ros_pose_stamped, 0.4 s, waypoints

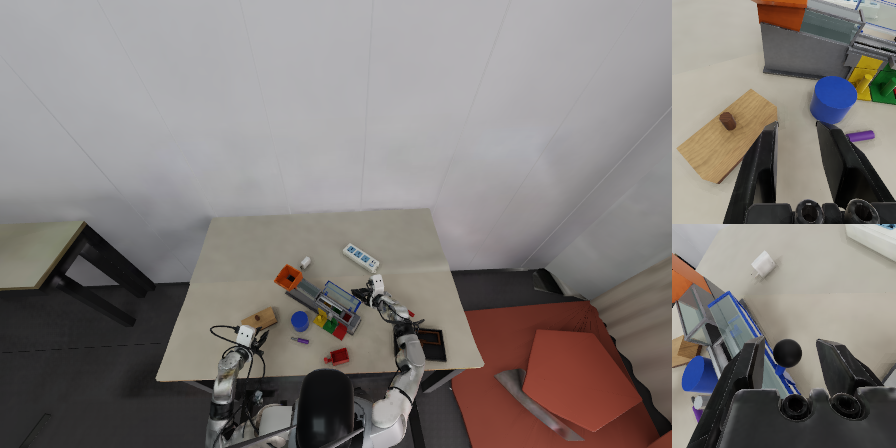R 436 -77 115, 59 66 -47, 42 -75 -51, 37. L 269 253 136, 81 -32 -49, -36 -93 2, 27. Camera -47 -39 1093, 65 4 -76, 3 -100 -3
right_pose: {position: {x: 0.4358, y: -0.0772, z: 0.1153}, orientation: {x: -0.854, y: -0.093, z: -0.381, w: 0.343}}
right_gripper: {position: 0.0373}
left_pose: {position: {x: 0.2685, y: 0.2532, z: 0.1360}, orientation: {x: 0.848, y: -0.153, z: 0.497, w: 0.099}}
left_gripper: {position: 0.0271}

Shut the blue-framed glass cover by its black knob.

right_pose: {position: {x: 0.4361, y: -0.0767, z: 0.1161}, orientation: {x: -0.853, y: -0.098, z: -0.381, w: 0.344}}
right_gripper: {position: 0.0128}
left_pose: {position: {x: 0.2684, y: 0.2526, z: 0.1358}, orientation: {x: 0.848, y: -0.153, z: 0.497, w: 0.099}}
left_gripper: {position: 0.0283}
